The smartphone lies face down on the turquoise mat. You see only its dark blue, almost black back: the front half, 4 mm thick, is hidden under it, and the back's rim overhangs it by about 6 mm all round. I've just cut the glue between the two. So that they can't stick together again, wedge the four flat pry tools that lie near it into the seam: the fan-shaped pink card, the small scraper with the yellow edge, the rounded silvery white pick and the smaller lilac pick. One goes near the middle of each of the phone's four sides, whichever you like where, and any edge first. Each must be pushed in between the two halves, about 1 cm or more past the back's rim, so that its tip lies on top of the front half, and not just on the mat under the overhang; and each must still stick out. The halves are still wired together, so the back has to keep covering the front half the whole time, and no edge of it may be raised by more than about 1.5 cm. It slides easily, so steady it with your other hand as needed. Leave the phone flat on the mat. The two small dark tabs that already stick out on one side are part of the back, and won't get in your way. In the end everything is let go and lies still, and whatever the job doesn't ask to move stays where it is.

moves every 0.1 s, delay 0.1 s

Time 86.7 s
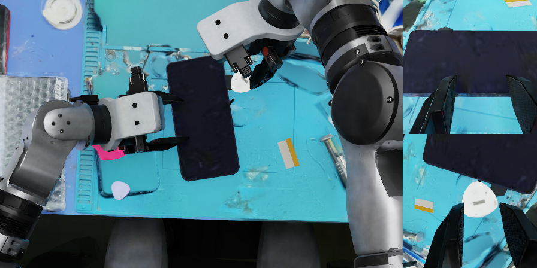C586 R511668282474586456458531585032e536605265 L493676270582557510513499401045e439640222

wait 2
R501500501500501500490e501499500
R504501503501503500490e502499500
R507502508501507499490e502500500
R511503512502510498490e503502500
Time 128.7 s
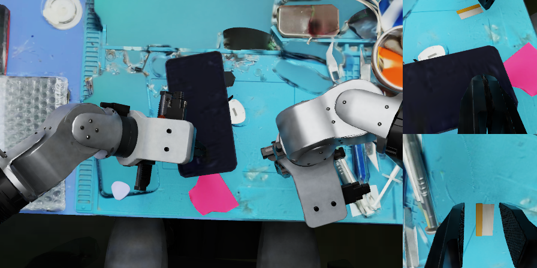C586 R529679254508598481404502471031e564615251 L499672259576565489487499401000e431630234

R496496502
R496496503
R496497503
R497498502
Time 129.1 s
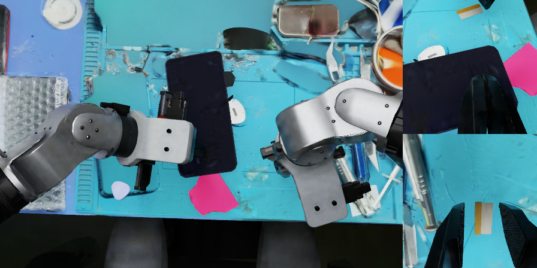C586 R529678254507598481405501470031e563614252 L499672259576565489487499401000e431630234

R498498500
R498499499
hold
hold
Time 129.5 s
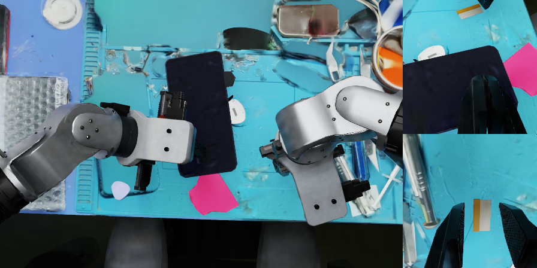C586 R528678255506598481405500470031e563614252 L499672259576565489487499401000e431630234

hold
R499503500
R498506501
R499508502
R502507502
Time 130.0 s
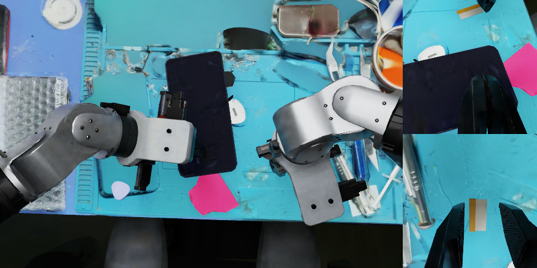C586 R527679255505598481405499470031e563615252 L499672259576565489487499401000e431630234

R504507500
R504508498
R505508498
R504506499
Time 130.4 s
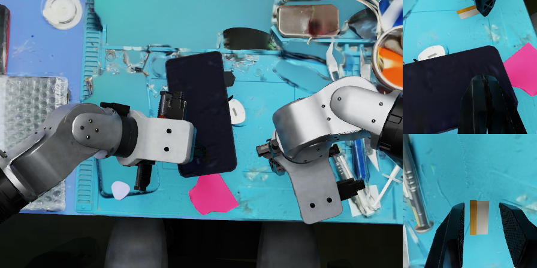C586 R527681255505598481405499470031e562616252 L499672259576565489487499401000e431630234

R504504500
R503503499
R503503499
R503503499
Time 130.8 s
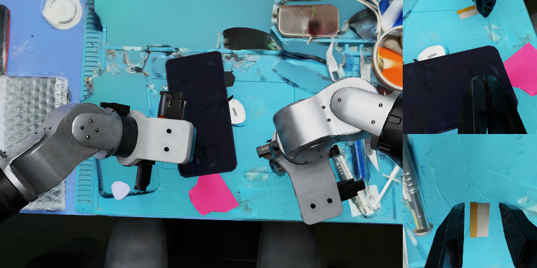C586 R528681254505598481405499470031e562616252 L499672259576565489487499401000e431630234

R503503499
R503502499
R502502499
R502502499
R502502499
R502502499
R502502499
R503502499
R502502499500500499483
R502502499500500499483
R500502498500500500490
R498502497
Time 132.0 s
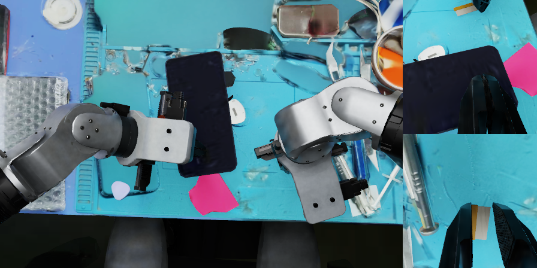C586 R529681255507598482405501469018e563616252 L499672259576565489487499401000e431630234

R498502497
R498502497
R498502497499501501490
R498502497
R498502497
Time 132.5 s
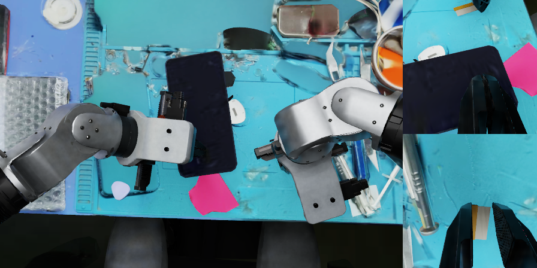C586 R529681255507598482405501469018e563616252 L499672259576565489487499401000e431630234

R498502497
R498502497
R498502497
R498502497
R498502497
R498502497
R498502497
R498502497
R498502497
R498502497
R498502497
R498502497
R498502497
R498502496
R498502497
R499501499
R500500500
R500500500499500501514
R500500500499500500507
hold
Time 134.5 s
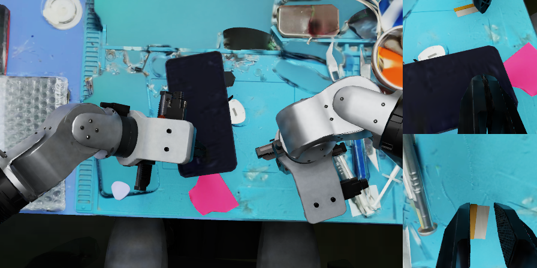C586 R528681255505598481405499469024e563616252 L499672259576565489487499401000e431630234

R503501502
R503501502
R503501502
R503501502
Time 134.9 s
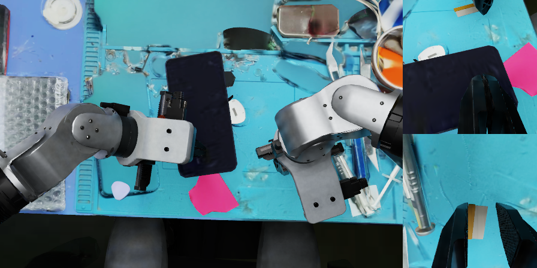C586 R528681255505598480405498468025e562616252 L499672259576565489487499401000e431630234

R503500502
R503499502
R502499504
R502499506
R502501506
R502503503
R502503502
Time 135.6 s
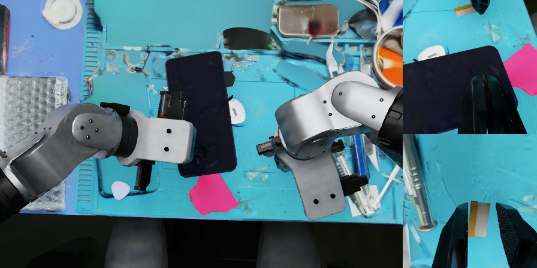C586 R528681255506598480405499468025e562615252 L499672259576565489487499401000e431630234

R501502502
R501502501
R501502501
R501502501
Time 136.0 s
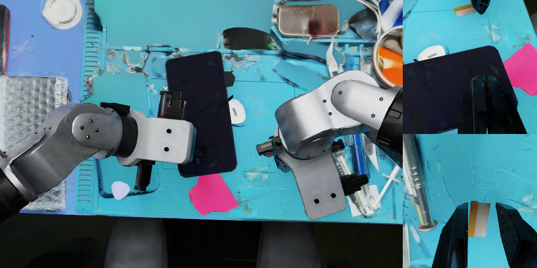C586 R528681255506598480405499468025e562615252 L499672259576565489487499401000e431630234

R501502501
R501502501
R501502501
R501502501
R501502501
R501502501
R501502501
R501502501
R501502501501502499489
R501502501501502499489
R499502501501502500494
R499502500
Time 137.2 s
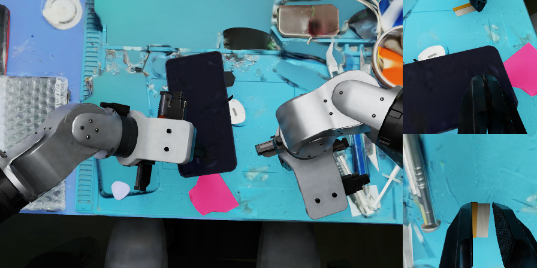C586 R529681256507598480405500468018e562615252 L499672259576565489487499401000e431630234

R499502500
R499502500
R499502500500501501490
R499502500
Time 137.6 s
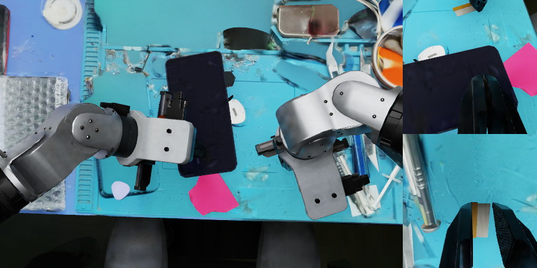C586 R529681256507598481405500469018e562615252 L499672259576565489487499401000e431630234

R498502500
R498502500
R498502500
R498502500
R498502500
R498502500
R498502500
R498502500
R498502500
R498502500
R498502500
R498502500
R498502500
R498502500
R498502500
R498502500
R498495500
R498488501
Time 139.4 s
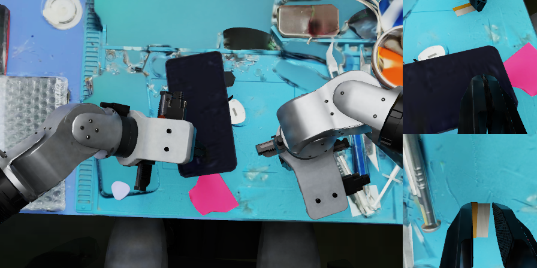C586 R529681256506598481405500469018e562615252 L499672259576565489487499401000e431630234

R497482502500509501490
R495479503499516502490
R492480506499521503490
R490481509499522503490
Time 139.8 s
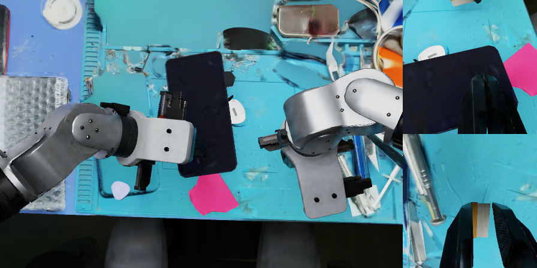C586 R529676257503598480402499481018e564613251 L499672259576565489487499401000e431630234

R488485512498522503490
R486488514497522503490
R485493516497523504490
R485495517497523504490
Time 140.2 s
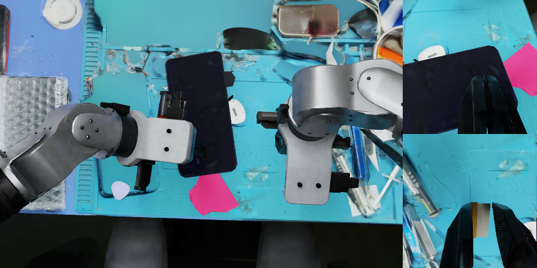C586 R525672261493597477401496511018e565612251 L499672259576565489487499401000e431630234

R485496518496523504490
R485496518496523505490
R486496518496523505490
R486496518496523505490
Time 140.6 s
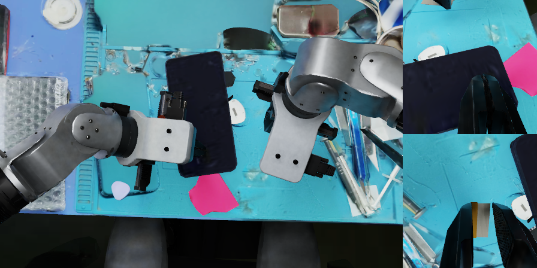C586 R521672265484596476406493535018e564613252 L499672259576565489487499401000e431630234

R485496518496523506490
R485496518496523506490
R485496518497523506490
R485495518498523506490
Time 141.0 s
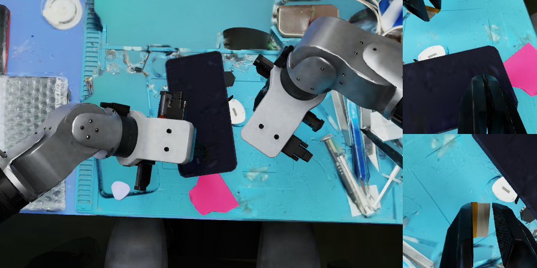C586 R517673271472593477420490559018e562614252 L499672259576565489487499401000e431630234

R485495518499523506490
R485495519499523506490
R484495518499523505490
R484494518500523505490
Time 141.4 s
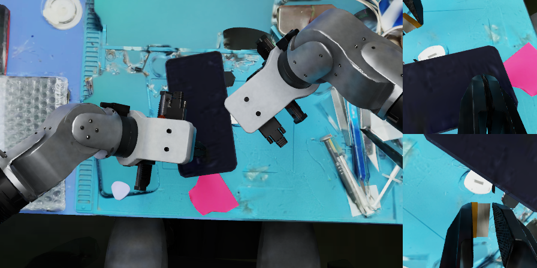C586 R512673277460591486443487581018e561616252 L499672259576565489487499401000e431630234

R485494518500523504490
R485494518501523504490
R485494518501523503490
R485494518501523502490
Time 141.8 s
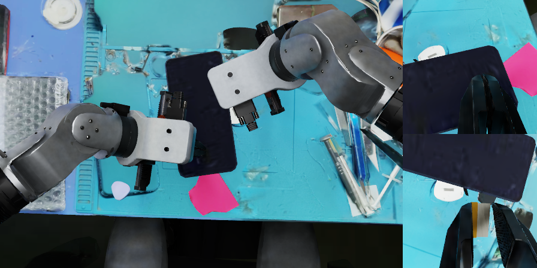C586 R508673282456590497465486592018e560618253 L499672259576565489487499401000e431630234

R485494518501523501490
R486495518502523501490
R487495518502524500490
R488494518501524500490
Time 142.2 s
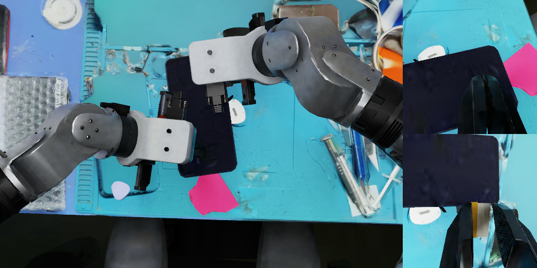C586 R502673288457589512495484599018e554621254 L499672259576565489487499401000e431630234

R488494518500524499490
R489494520500524499490
R490494521501524498490
R488494520500524499490
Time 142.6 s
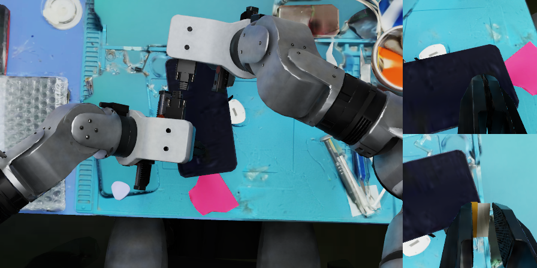C586 R497673293463590523522485596018e546624256 L499672259575565490488499401000e431630233

R491495521500525498490
R491495520499524498490
R491496520499524499490
R492497519500523500490
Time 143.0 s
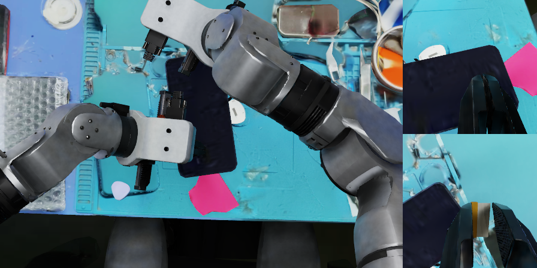C586 R493673298472591529549487586018e535625257 L499672259576565490487499401000e431630233

R497497516501516499490
R498499513501514499490
R496501512502513500490
R494502510501513501490
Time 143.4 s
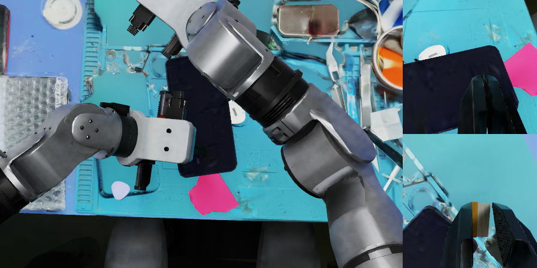C586 R491675301479592532565488575018e526624256 L499672259576565490487499401000e431630234

R497499510502509500490
R498498508503507500490
R497499505503506501490
R497499504503507501490
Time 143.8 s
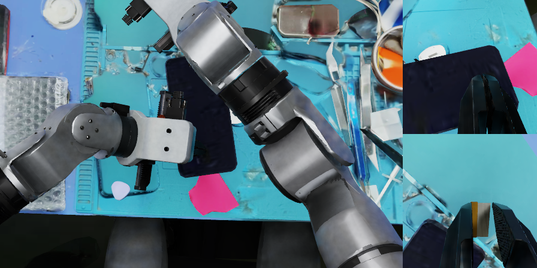C586 R491676302483592534573489568018e522624255 L499672259576565490487499401000e431630234

R498500504502508501490
R498500504503508501490
R498499504503505501490
R497496504503501501490
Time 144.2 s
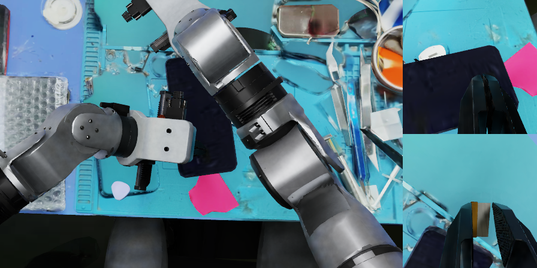C586 R491679302486592535580490559018e521625254 L499672259576565490487499401000e431630234

R496493506503499500490
R496493505503498500490
R496493505503498500490
R495493505504498501490
